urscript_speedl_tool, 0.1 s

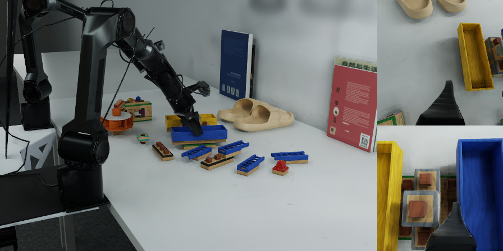R 28 392 1196, 50 86 9, 18 -1 -98, 52. L -80 298 1365, 64 76 -4, 9 -13 -99, 60. Camera 451, 0 30 95, 100 -1 0

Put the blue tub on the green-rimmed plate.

speedl(in_tool([0.016, -0.009, -0.010, 0.04, 0.03, -0.01]), a=5) # right
rq_move(227) # right
speedl(in_tool([0.000, 0.000, 0.000, 0.00, 0.00, 0.00]), a=5) # left
rq_move(102) # left
